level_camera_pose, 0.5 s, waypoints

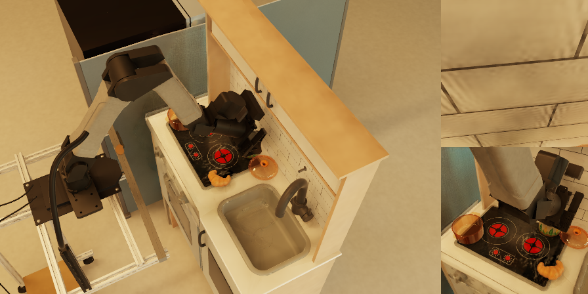R 96 1105 853, 75 59 29, 36 0 -93, 73. Camera 1139, 0 80 60, 100 0 0
R524776463575559529536500407073

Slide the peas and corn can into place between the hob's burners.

R524777463575559529536500407074
